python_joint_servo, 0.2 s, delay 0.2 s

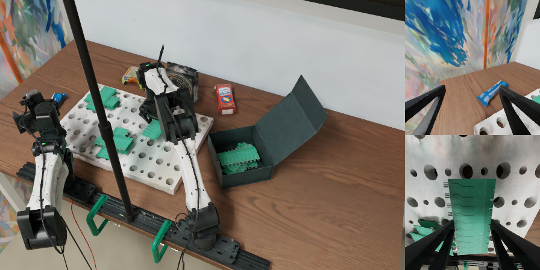R joints 46 132 116 -71 0 45, 322 77 95, 3 4 -100, 1 -100 -4, 59. L joints 32 1 3 -7 -37 0, 121 445 207, 36 93 -6, 93 -36 -6, 91. Camera -445 -429 1050, 61 26 -75, 40 -92 1
right.servo_j([0.802, 2.303, 2.029, -1.245, -0.006, 0.789])
right.gripper.move(0.059)
left.servo_j([0.565, 0.021, 0.055, -0.125, -0.644, 0.009])
left.gripper.move(0.091)

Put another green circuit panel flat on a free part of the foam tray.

right.servo_j([0.831, 2.405, 2.162, -1.252, 0.045, 0.813])
right.gripper.move(0.048)
